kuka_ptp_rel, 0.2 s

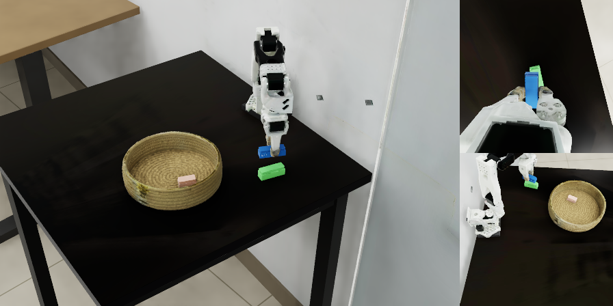R joints -50 11 -4 81 10, 145 177 65, 1 2 -100, 53 85 3, 17. Camera 909 871 854, -53 -58 -61, -74 68 0

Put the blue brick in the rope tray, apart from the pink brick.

PTP_REL {A1 4.30, A2 -7.64, A3 0.98, A4 1.42, A5 3.98}
GRIP(0.0)
